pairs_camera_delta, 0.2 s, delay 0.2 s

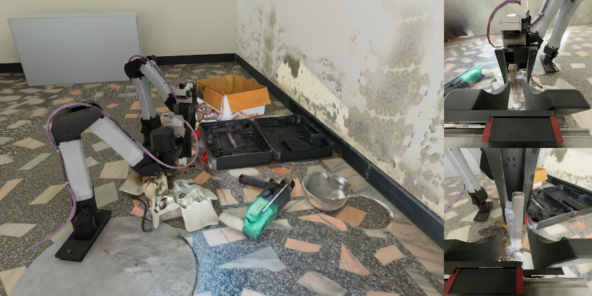R -153 -16 1132, 13 -48 87, 99 7 -11, 56. L -151 -57 1122, -13 48 -87, -99 -7 12, 30. Camera 729, 0 -88 -48

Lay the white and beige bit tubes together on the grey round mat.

R: position x=+0 y=+0 z=+0 rotation rx=-0.1 ry=+0.3 rz=+0.3 grip=+1 | L: position x=+0 y=+0 z=+0 grip=-30
